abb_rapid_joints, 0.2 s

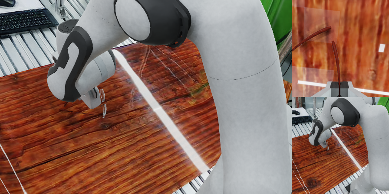R joints 29 38 -19 -126 3 161 -40, 531 61 28, 2 -18 -98, 99 10 0, 2. Camera -91 461 789, 48 -55 -69, -56 -79 24
MoveAbsJ [29.4,37.5,-19.1,-126.1,3.5,160.5,-40.3], vmax, fine, tool0;
g_MoveTo 1.7;

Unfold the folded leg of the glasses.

MoveAbsJ [31.5,38.8,-20.8,-125.1,4.6,160.9,-35.4], vmax, fine, tool0;
g_MoveTo 0.0;
